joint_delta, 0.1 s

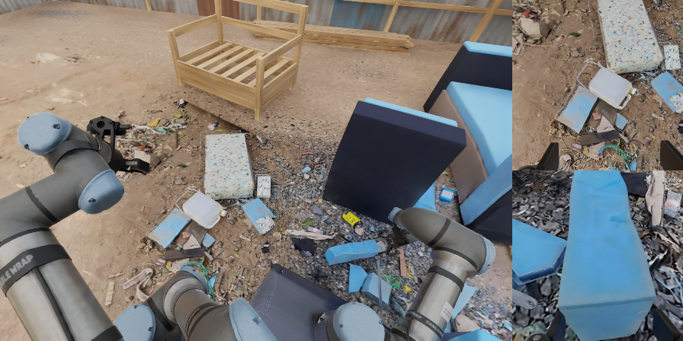R joints -134 -168 -61 -76 120 -151, 446 -724 79, -1 71 -70, 99 9 7, 78. L joints -45 -53 -111 -85 69 42, 374 353 789, 49 -1 -87, -3 -100 0, 88. Camera -112 3 1326, 67 -4 -74, -3 -100 3

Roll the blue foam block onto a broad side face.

R508496479529504486505
